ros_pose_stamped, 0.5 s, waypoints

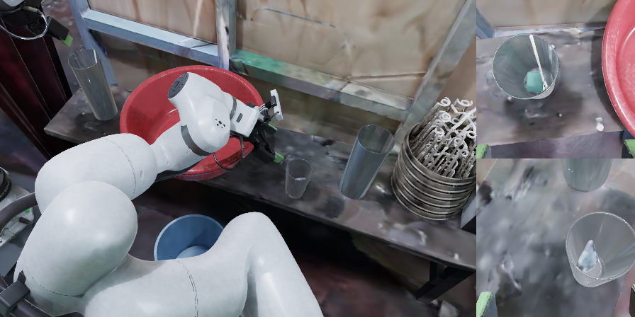R 402 -278 183, 36 -60 -72, -86 -51 0, 86. L 346 324 386, 47 -2 -88, -1 -100 1, 86. Camera -213 -433 982, 54 24 -81, 40 -92 0
right_pose: {position: {x: 0.4018, y: -0.2783, z: 0.1830}, orientation: {x: 0.806, y: -0.459, z: 0.326, w: 0.184}}
right_gripper: {position: 0.0856}
left_pose: {position: {x: 0.3464, y: 0.3243, z: 0.3861}, orientation: {x: 0.971, y: -0.005, z: 0.240, w: 0.007}}
left_gripper: {position: 0.0856}

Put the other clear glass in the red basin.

right_pose: {position: {x: 0.3846, y: -0.3218, z: 0.1628}, orientation: {x: 0.783, y: -0.498, z: 0.315, w: 0.201}}
right_gripper: {position: 0.0855}
